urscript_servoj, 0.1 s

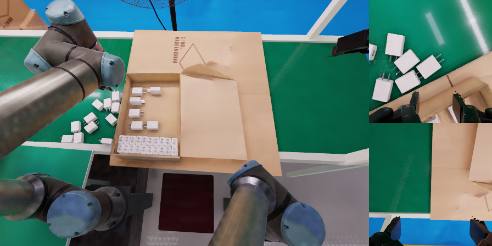R joints 45 -128 110 -96 -70 -40, 378 -362 427, 51 -1 -86, 0 100 -1, 87. L joints 75 -89 118 -119 -90 102, 466 317 133, 1 0 -100, 90 -44 1, 46. Camera 70 -8 750, 36 4 -93, 5 -100 -2
servoj([0.7869, -2.2258, 1.9211, -1.6809, -1.2164, -0.7054]) # right
rq_move(2) # right
servoj([1.3095, -1.5597, 2.0583, -2.0724, -1.5749, 1.7799]) # left
rq_move(122) # left

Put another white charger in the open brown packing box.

rq_move(0) # right
servoj([1.4644, -1.5025, 2.1551, -2.2230, -1.5739, 2.0312]) # left
rq_move(123) # left
